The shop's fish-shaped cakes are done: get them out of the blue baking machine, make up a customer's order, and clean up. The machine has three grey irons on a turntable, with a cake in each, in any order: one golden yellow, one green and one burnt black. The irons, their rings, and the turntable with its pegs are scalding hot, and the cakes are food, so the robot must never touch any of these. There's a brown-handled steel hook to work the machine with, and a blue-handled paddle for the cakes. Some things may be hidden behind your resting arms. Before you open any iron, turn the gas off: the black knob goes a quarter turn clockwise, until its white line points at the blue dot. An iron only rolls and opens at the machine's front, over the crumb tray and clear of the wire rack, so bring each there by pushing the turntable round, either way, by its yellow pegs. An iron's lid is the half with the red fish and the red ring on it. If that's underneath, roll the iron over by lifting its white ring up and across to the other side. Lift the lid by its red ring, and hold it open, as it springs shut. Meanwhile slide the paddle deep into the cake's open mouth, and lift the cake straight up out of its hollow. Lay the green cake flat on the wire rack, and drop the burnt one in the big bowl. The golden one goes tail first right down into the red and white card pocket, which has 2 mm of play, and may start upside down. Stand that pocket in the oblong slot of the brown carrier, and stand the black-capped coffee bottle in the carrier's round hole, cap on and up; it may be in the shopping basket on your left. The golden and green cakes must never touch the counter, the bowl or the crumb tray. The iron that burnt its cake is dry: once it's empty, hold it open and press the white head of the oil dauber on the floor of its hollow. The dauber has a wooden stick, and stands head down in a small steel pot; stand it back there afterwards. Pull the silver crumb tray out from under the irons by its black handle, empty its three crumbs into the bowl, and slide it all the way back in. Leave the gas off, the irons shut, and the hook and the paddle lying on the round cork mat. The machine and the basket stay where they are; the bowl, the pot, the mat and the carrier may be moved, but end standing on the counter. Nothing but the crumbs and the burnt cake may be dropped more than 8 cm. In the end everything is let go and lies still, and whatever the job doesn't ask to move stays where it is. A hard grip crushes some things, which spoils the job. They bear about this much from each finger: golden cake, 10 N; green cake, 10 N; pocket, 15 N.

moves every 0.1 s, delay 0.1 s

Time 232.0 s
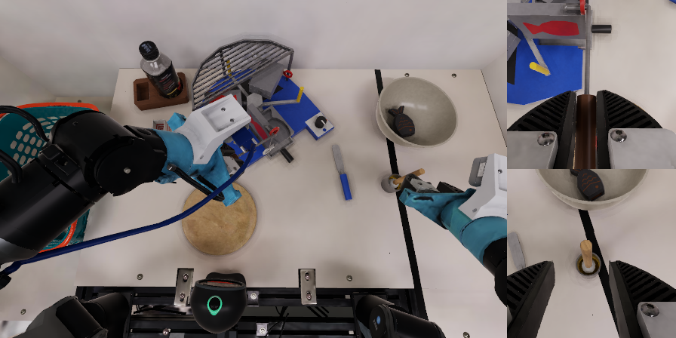C572 R587613279517577561596501473046 L492607288541587529559499419015

R504497499
R503498499
R503497499
R503497499
R502498499
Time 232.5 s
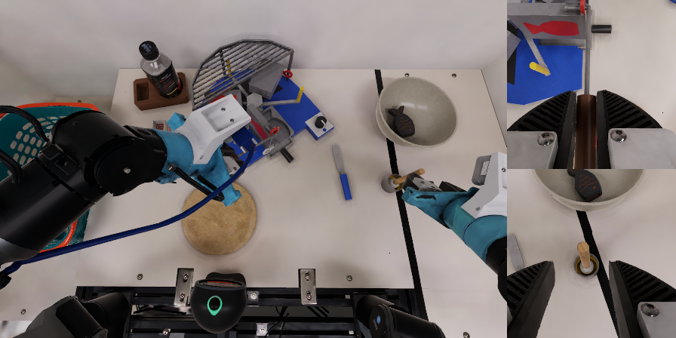C572 R588613279517577561596501472046 L492607288541587529559499419015

hold
hold
hold
hold
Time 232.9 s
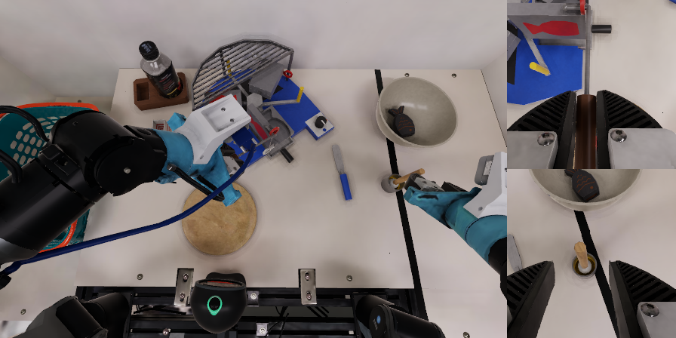C572 R588612279518578560596501471046 L492607288541587529559499419015

hold
R501508507
R502517513
R504522518
R504524518
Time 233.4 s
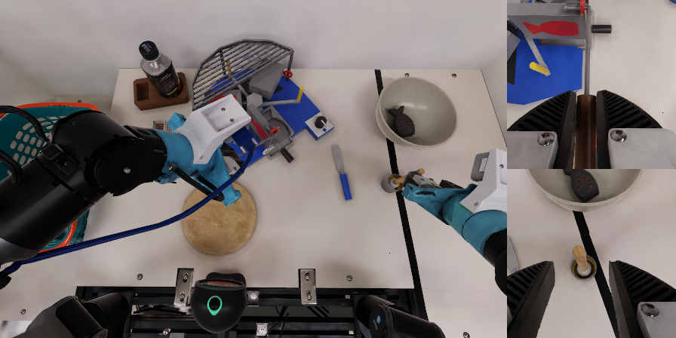C572 R589615281518578560596501471046 L492607288541587529559499419015

R503520516
R503517514
R501509509
R500505504
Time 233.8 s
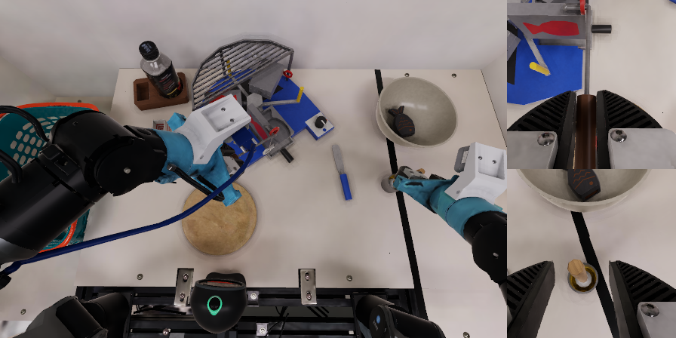C572 R590622286518579559596501471046 L492607288541587529559499419015

R499502501
R499502500
R499503500501500500460
R499503500501500500460
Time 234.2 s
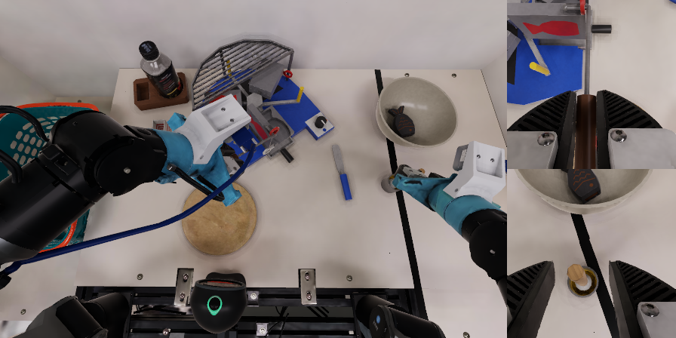C572 R591623287518578559596500471039 L492607288541587529559499419015

R499502500500500500468
R499500500500500500488
R500500500500500500489
R500500500500500500489
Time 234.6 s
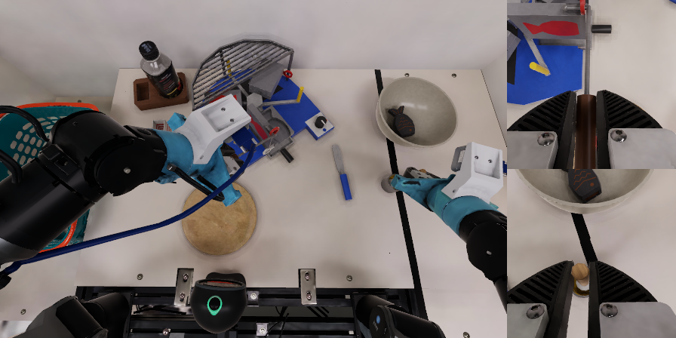C572 R590623287518578560596501471012 L492607288541587529559499419015

R500500500500500500489
R500487500
R500475500
R500466500
R499462500
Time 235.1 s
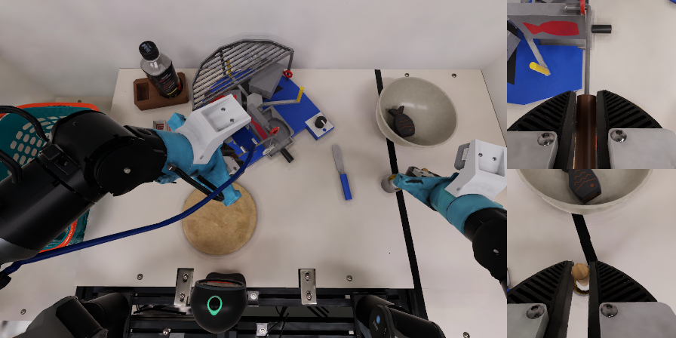C572 R590620287518579559596501471012 L492607288541587529559499419015

R486468506501494501490
R473475512501488503490
R471482512501487503490
R466486515501485504490
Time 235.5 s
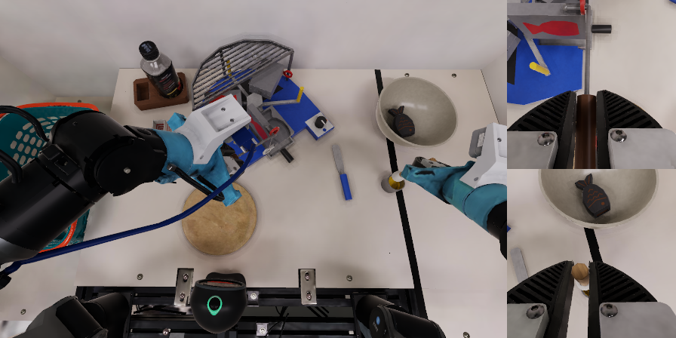C572 R586611289513579561597502477012 L492607288541587529559499419015

R463489517500483503490
R464490517500484503490
R463489517500484504490
R461489518500483504490
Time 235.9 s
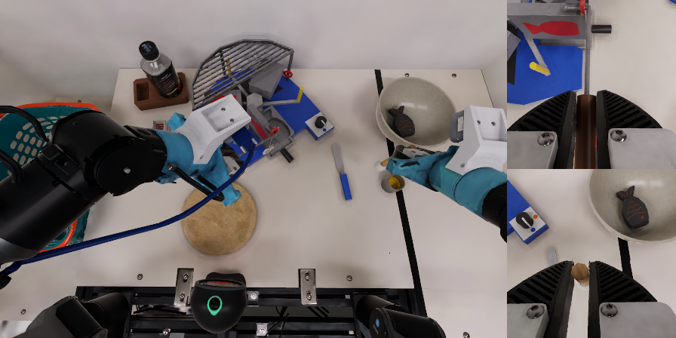C572 R575608295500579562600505494012 L492607288541587529559499419015

R464489516500484503490
R462489517500483504490
R461488517500482504490
R463489516500484504490
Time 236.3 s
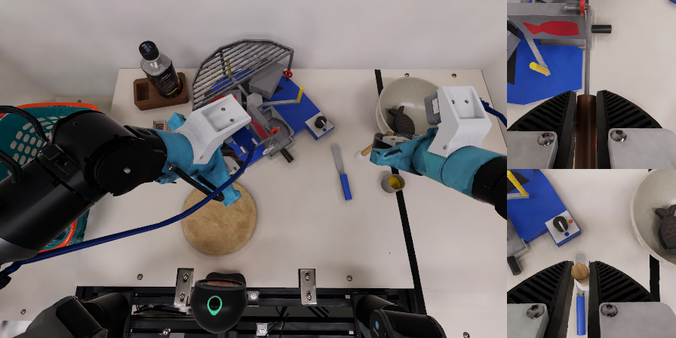C572 R564606301486579560599509512012 L492607288541587529559499419015

R462488516501483504490
R460488516501482504490
R463488515500483504490
R461487515500483504490
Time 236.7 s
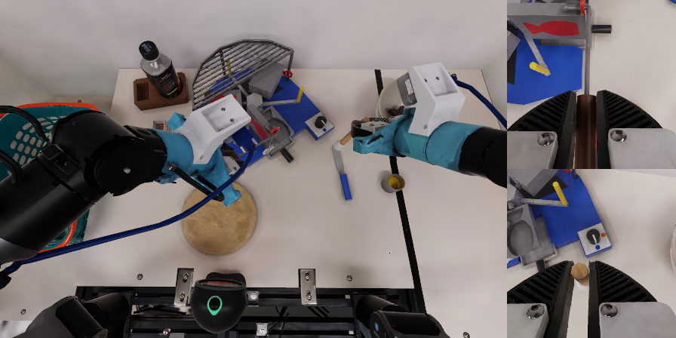C572 R552604307472578556595512530012 L492607288541587529559499419015

R460487516500482504490
R463488514501483504490
R461487514501482504490
R461487513501483504490
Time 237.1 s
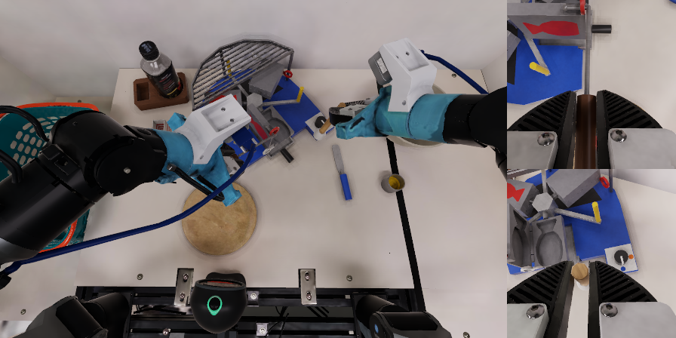C572 R540601313460577550587516546012 L492607288541587529559499419015

R463487512501484504490
R474489506500488504490
R478490505500490503490
R480490504500490503490
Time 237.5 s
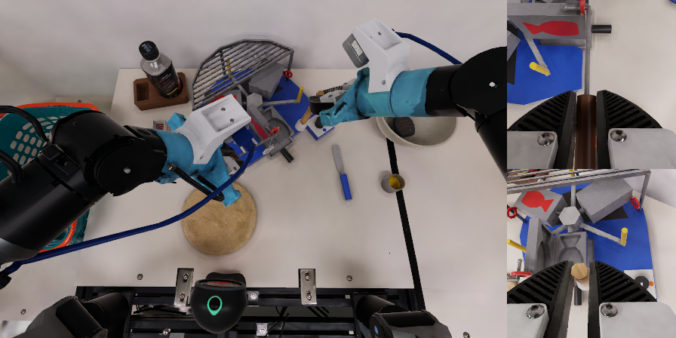C572 R531599317451576543579518559012 L492607288541587529559499419015

R480490504501491503490
R482491503501492503490
R484491502501493502490
R486491501500493502490
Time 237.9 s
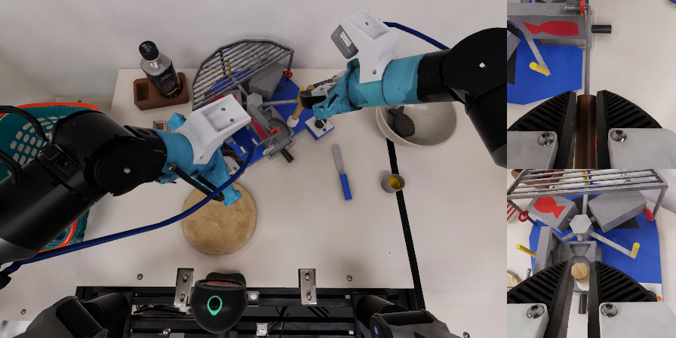C572 R526598320446575539574519564012 L492607288541587529559499419015

R487492501500494502490
R487492501500494502490
R487492500501494503490
R489492499501495503490
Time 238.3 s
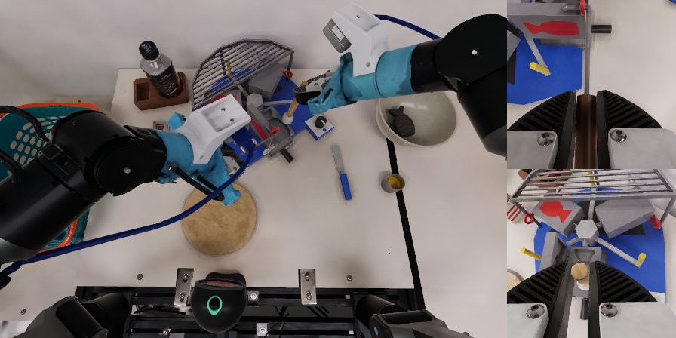C572 R523598321444575536571520568012 L492607288541587529559499419015

R492492498501496502490
R494493498500497502490
R495493497
R495494497
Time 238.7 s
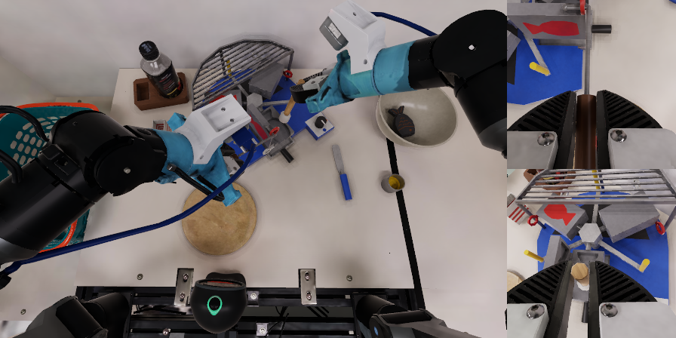C572 R522597322443574535569520569012 L492607288541587529559499419015

R496493497
R497494498
R498496499
R499498500
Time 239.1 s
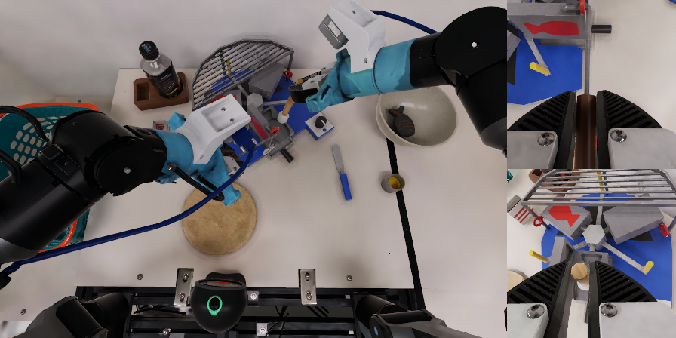C572 R521596321441573534568521570012 L492607288541587529559499419015

hold
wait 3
R499510499
R498519499
R498526499
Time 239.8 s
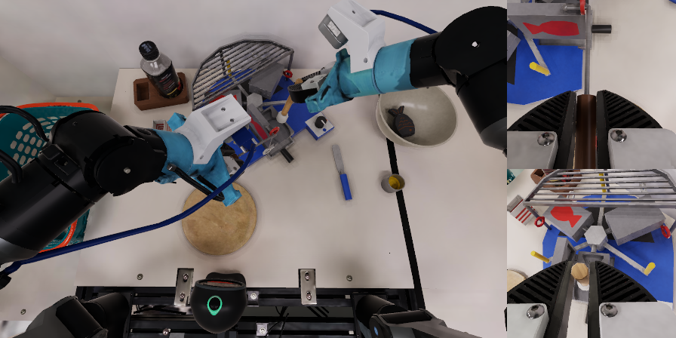C572 R520597321441573534567522571012 L492607288541587529559499419015

R498526500
R498521501
R498517502
R499515502
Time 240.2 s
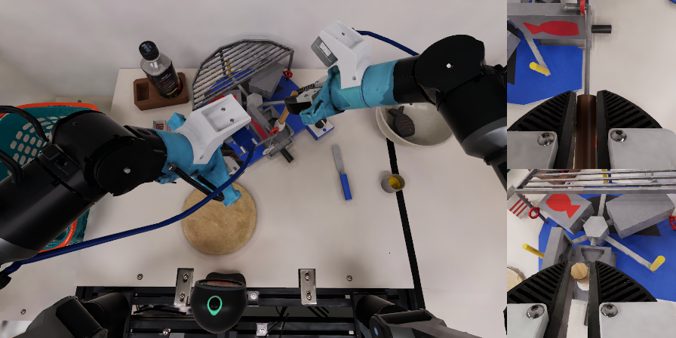C572 R520604320441573533567522571012 L492607288541587529559499419015

R500512502
R500511501
R501511501
R501510501
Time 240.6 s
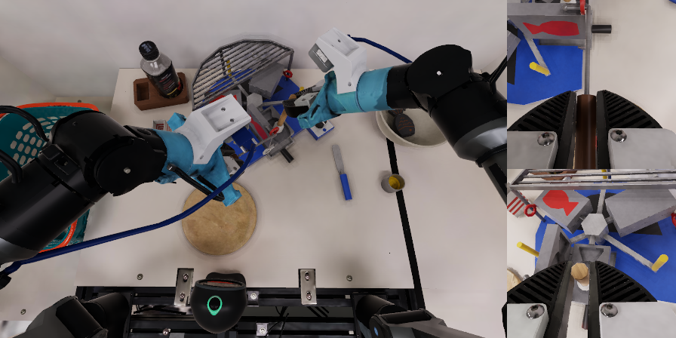C572 R519607320440573534567521571012 L492607288541587529559499419015

R501511501
R501512501
R501511501
R501508501
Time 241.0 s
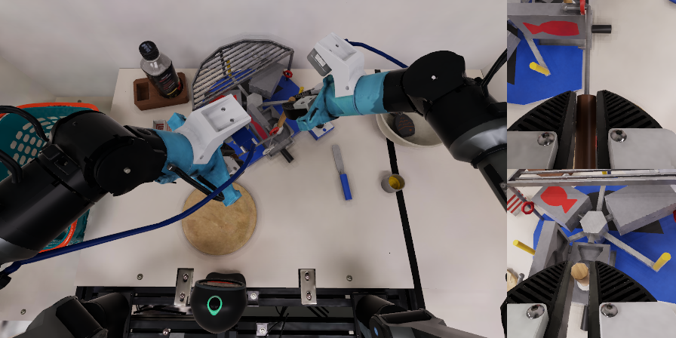C572 R519609320440572534567521571012 L492607288541587529559499419015

R501508500
R502508500
R502508500
R502508500
R502508500
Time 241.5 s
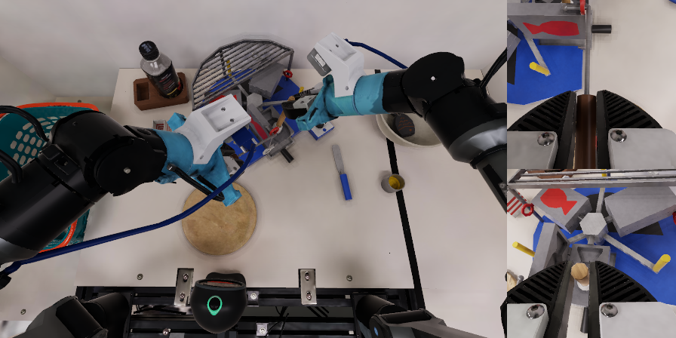C572 R519609321440572535567521571012 L492607288541587529559499419015

R502507499
R501507499
R501507499
R502507498
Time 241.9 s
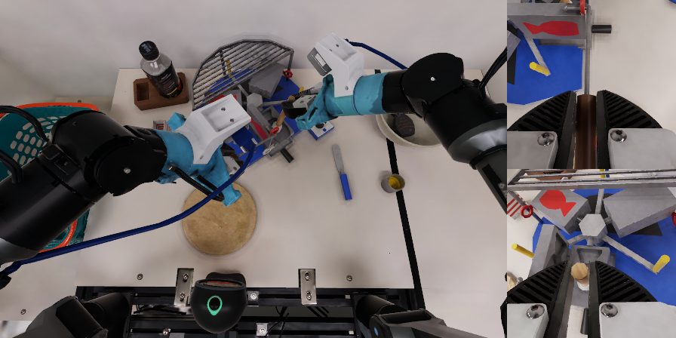C572 R519609321440572535567522571012 L492607288541587529559499419015

R502507498
R502507498
R502492498
R502477498
R502474498
R504463498500501500490
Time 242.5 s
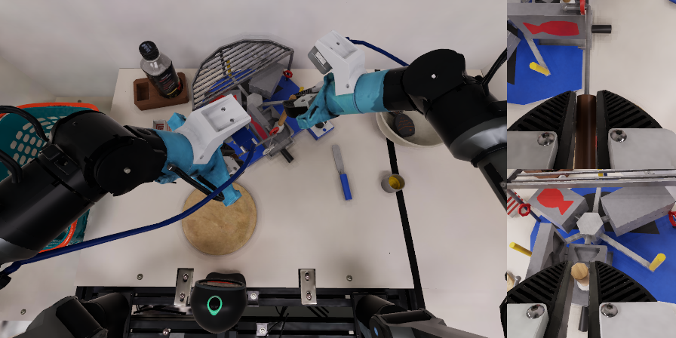C572 R520608321441573534568521570012 L492607288541587529559499419015

R505456497
R517465490501507499490
R529476482502513498490
R532486481502515498490
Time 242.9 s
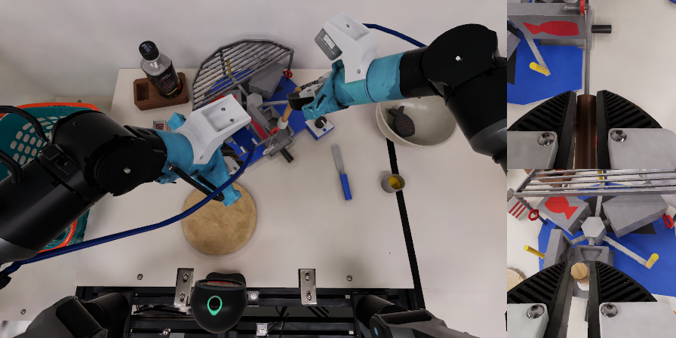C572 R522600319443575535570522568012 L492607288541587529559499419015

R534493481502517498490 L509499506
R536495481503518497490 L518498512
R534494483503517498490 L521498515
R535493483504517498490 L523506516
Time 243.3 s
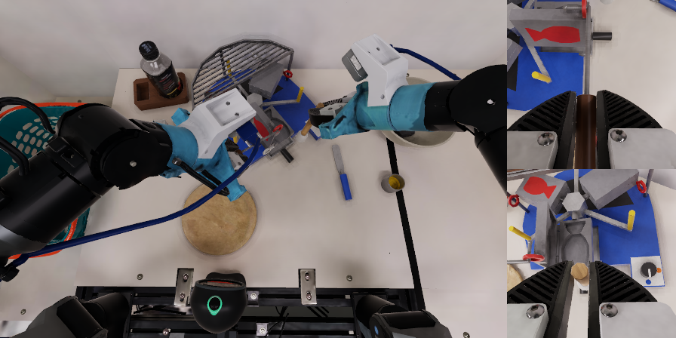C572 R533602311453578542582519555012 L495606291541586529559499420015

R536494482504518498490 L524510516
R534494483504517498490 L522511515
R535494483503518497490 L521516515
R537495482503518497490 L520521515
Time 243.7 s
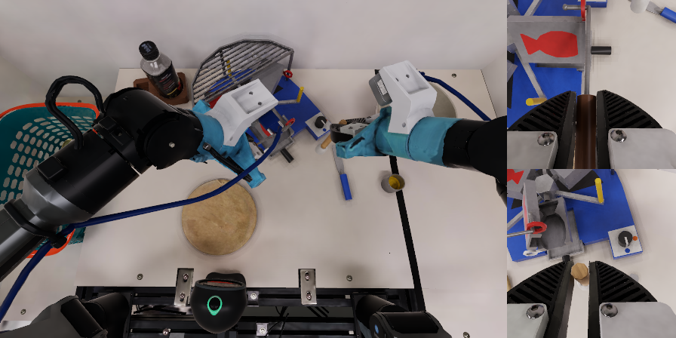C572 R544604304465579550590515540012 L502608295541587528559498420015

R534494483504517497490 L518521514
R535495482504518497490 L515523511
R537495481504518497490 L513524509
R535495483504517498490 L510523507
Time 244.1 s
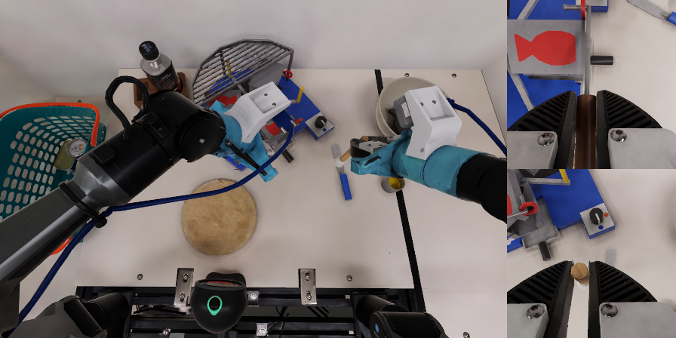C572 R554607297478580555597511523012 L507615299541587528559498419015

R536495482504518498490 L508521505
R536496481504518497490 L506519503
R534495482504517497490 L505517501
R536496481504517497490 L504512501
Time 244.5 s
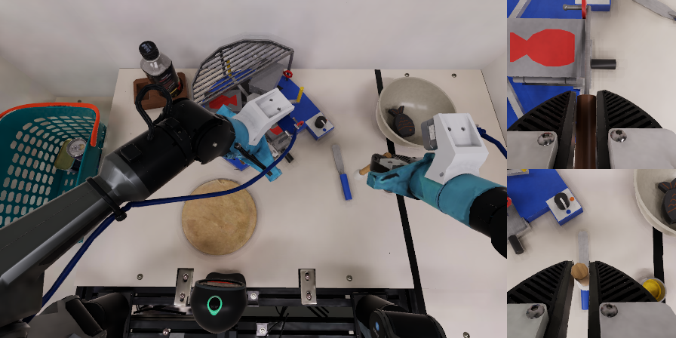C572 R565609289491581558600508505012 L509621300541587529559499420015

R538496480504518496490 L503508500
R535496482504517497490 L503506499
R536497481504518496490 L508505491
R537497480504518496490 L514505482
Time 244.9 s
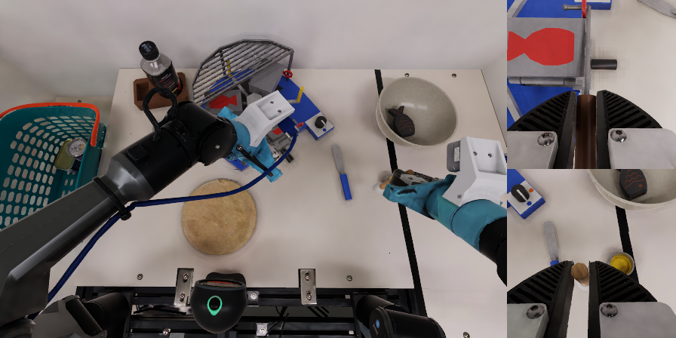C572 R576612282504581558599504487012 L510622300541587529560499420015

R535496481504517496490 L517505479
R523493489504511498490 L501495478502502498490
R512490497504506498490 L485485479504503495490
R506488501504503499490 L480482483505503494490
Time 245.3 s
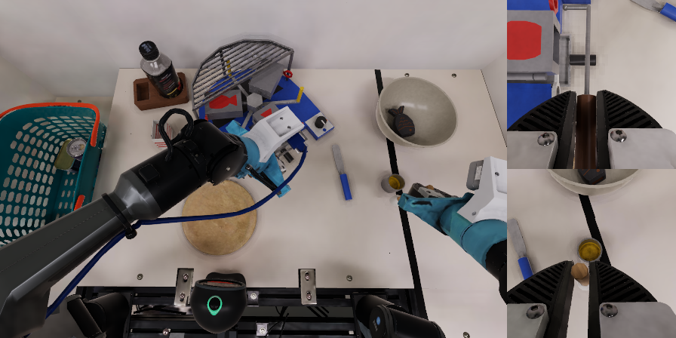C572 R585614276515581556596501473012 L512623293541587528558498419015

R504488502504502499490 L474488490504505496490
R503488502504501499490 L468495496502507498490
R502488502505501499490 L461500498501508499490
R502490503504501499490 L471501498501507499490
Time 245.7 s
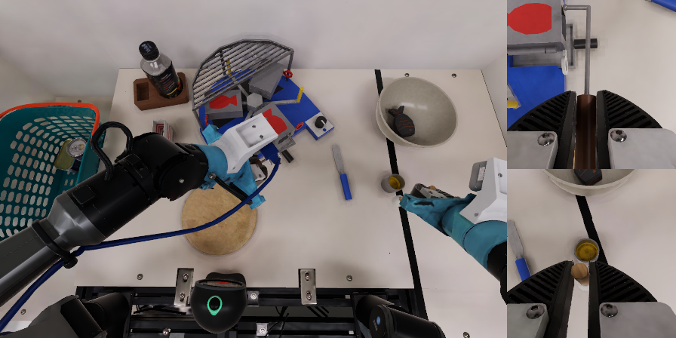C572 R586614275516581557596501472012 L502619290547584529553499416015

R501492503503501500490 L470502496500508500490
R501495502 L467503494499509500490
R501497501 L460504493499511501490
L470504493499508501490
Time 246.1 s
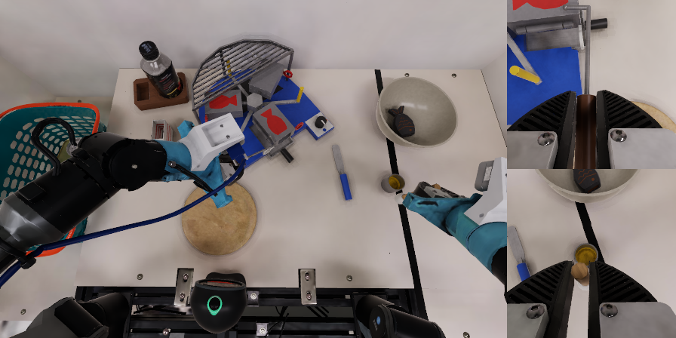C572 R587612276517579559596501471012 L490618290549583526546500411015

L471504493499509501490
L467504492498509500490
L461504492498511500490
L472503492498509500490
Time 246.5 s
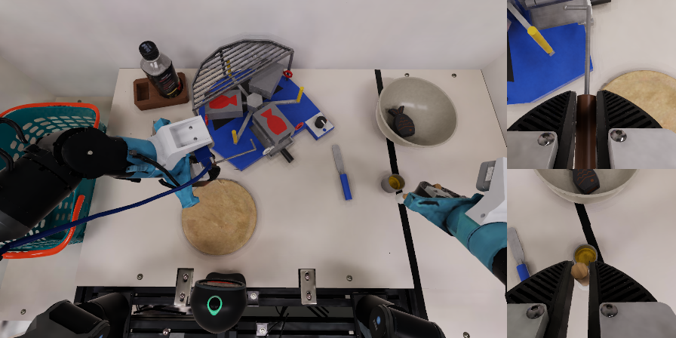C572 R587611276517579559596501471012 L478619290551583522539501408015

L474502498498509500490
L475502503498508500490
L475502507498508499490
L485502512498506499490
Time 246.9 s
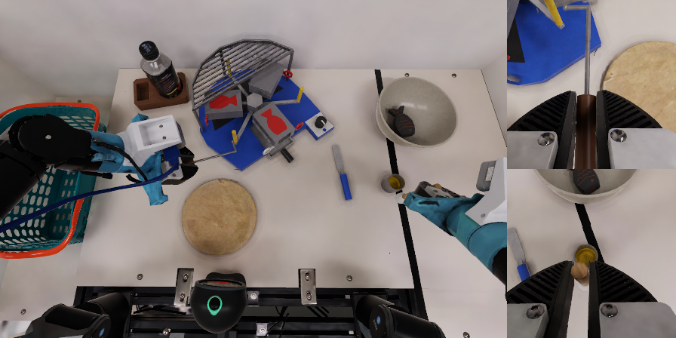C572 R587611276517579559596501471012 L468619291552584518531502405015

L494503514498503499490
L499502513497502499490
L501502510497501499490
L502502508497501499490
